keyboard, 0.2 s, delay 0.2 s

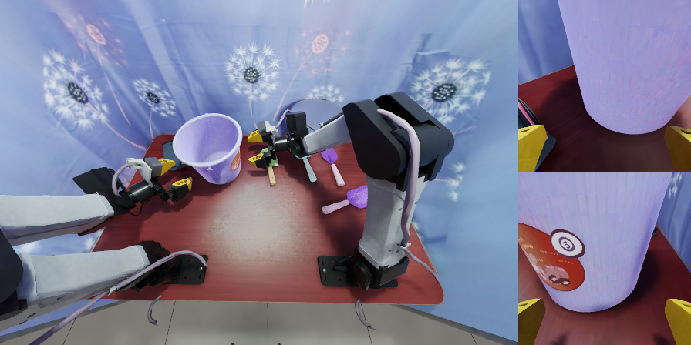R -34 419 351, -98 17 -6, -6 1 100, 93. L -270 412 250, 62 24 74, 76 2 -65, 94. Camera 496, -1 86 51, 100 1 0

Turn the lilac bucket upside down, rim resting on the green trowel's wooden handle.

L> a1
